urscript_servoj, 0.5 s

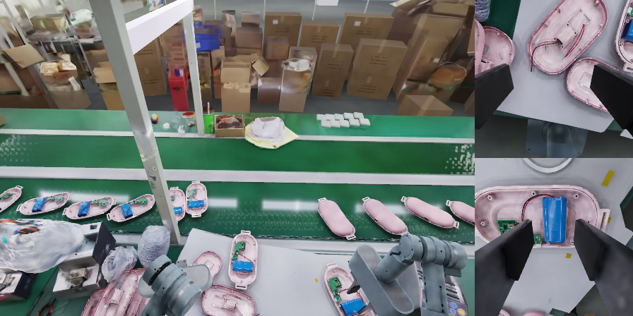R joints 130 -90 -79 -102 -4 118 65, 448 -354 70, 0 0 -100, -98 -22 0, 46. L joints -110 -106 140 -112 26 111 -47, 471 139 101, 25 0 -97, 15 -99 4, 88. Base. Camera 215 -1 808, 76 0 -65, 0 -100 0
servoj([2.2704, -1.5793, -1.3761, -1.7749, -0.0774, 2.0641, 1.1309]) # right
rq_move(123) # right
servoj([-1.9155, -1.8583, 2.4423, -1.9560, 0.4508, 1.9288, -0.8118]) # left
rq_move(1) # left
set_base([0.000, 0.000, 0.0000])

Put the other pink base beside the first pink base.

servoj([2.4236, -1.6967, -1.4891, -1.5000, -0.0931, 1.9641, 1.4380]) # right
rq_move(124) # right
set_base([0.000, 0.000, -0.0006])
